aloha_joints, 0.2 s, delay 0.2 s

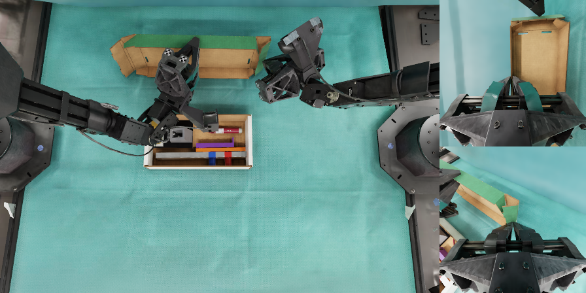R joints -12 6 49 -106 31 138, 188 -110 61, 62 48 -62, 59 -81 -4, 0. L joints 1 26 35 114 77 -65, 190 47 124, 89 -45 -1, -2 -1 -100, 2. Camera -130 9 684, 20 -2 -98, 1 -100 2
[0.022, 0.458, 0.615, 1.985, 1.344, -1.139, 0.03, -0.210, 0.112, 0.854, -1.846, 0.542, 2.416, 0.00]

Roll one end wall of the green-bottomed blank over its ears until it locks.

[0.015, 0.456, 0.626, 1.988, 1.329, -1.144, 0.00, -0.207, 0.108, 0.844, -1.851, 0.544, 2.412, 0.00]
